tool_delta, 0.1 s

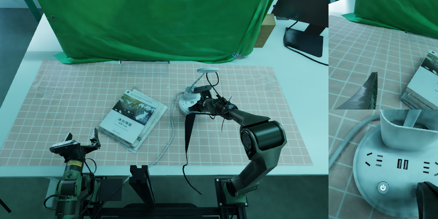R 188 836 501, -13 85 51, 96 -1 27, 0. L -314 741 306, -9 23 97, 98 -18 13, 100. Camera 889, 2 87 49, 100 -2 0

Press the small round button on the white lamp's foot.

R488500508500498500500
